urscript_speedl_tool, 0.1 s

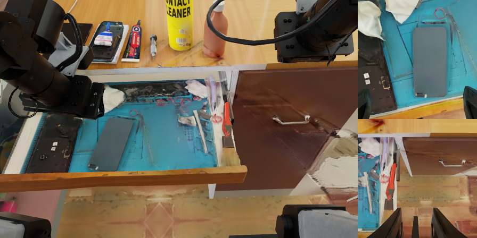R 185 296 371, -1 85 53, 100 0 3, 29. L -206 392 339, 6 93 37, 98 0 -17, 86. Camera 545, -2 79 62, 100 2 0

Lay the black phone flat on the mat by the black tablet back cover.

speedl(in_tool([0.000, 0.000, 0.000, 0.00, 0.00, 0.00]), a=5) # right
rq_move(182) # right
speedl(in_tool([-0.003, -0.006, -0.017, 0.00, 0.00, 0.00]), a=5) # left
rq_move(31) # left
